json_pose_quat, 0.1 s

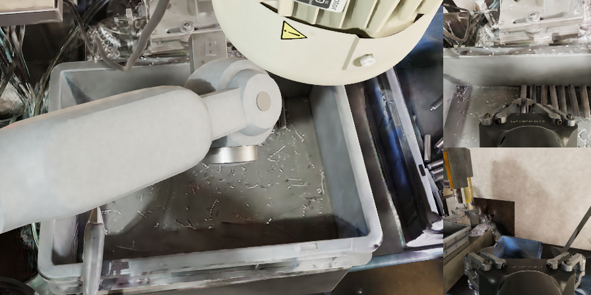R 304 -452 290, 88 38 -28, 39 -92 0, 102. L 576 250 24, 47 22 -86, 14 -98 -17, 11. Camera 159 194 730, 46 -1 -89, -2 -100 0
{"right": {"position": [0.304, -0.452, 0.290], "rotation": [0.120, -0.784, -0.162, -0.588], "gripper": 0.102}, "left": {"position": [0.576, 0.250, 0.024], "rotation": [0.101, -0.962, -0.047, -0.249], "gripper": 0.011}}

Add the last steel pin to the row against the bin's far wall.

{"left": {"position": [0.579, 0.249, 0.020], "rotation": [0.101, -0.962, -0.047, -0.251], "gripper": 0.000}}
